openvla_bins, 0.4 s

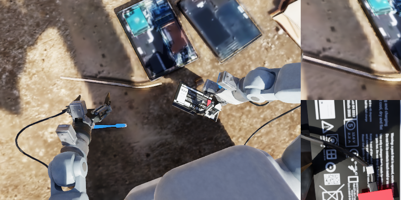R 186 12 1364, -46 19 87, 33 -87 37, 85. L -182 -19 1229, 14 -71 69, 96 -8 -28, 101. Camera 1452, 0 -16 -99

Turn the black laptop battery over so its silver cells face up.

116 126 108 107 85 163 166 166 138 129 126 181 150 255
